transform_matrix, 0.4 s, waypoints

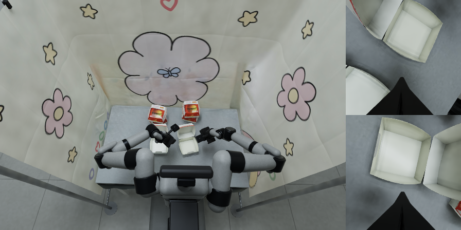R 356 -136 115, 2 47 -88, 86 44 25, 0. L 324 49 127, 9 -48 -87, -74 -62 27, 0. Camera -169 44 1326, 51 1 -86, 2 -100 0
right matrix: -0.503 0.864 0.021 0.356 0.768 0.435 0.469 -0.136 0.396 0.252 -0.883 0.115; gripper: 0.000
left matrix: 0.671 -0.736 0.087 0.324 -0.621 -0.622 -0.477 0.049 0.405 0.266 -0.875 0.127; gripper: 0.000

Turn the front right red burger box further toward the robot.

right matrix: -0.512 0.859 0.005 0.359 0.767 0.454 0.454 -0.146 0.388 0.236 -0.891 0.118
left matrix: 0.641 -0.764 0.070 0.321 -0.657 -0.594 -0.465 0.038 0.397 0.251 -0.883 0.124
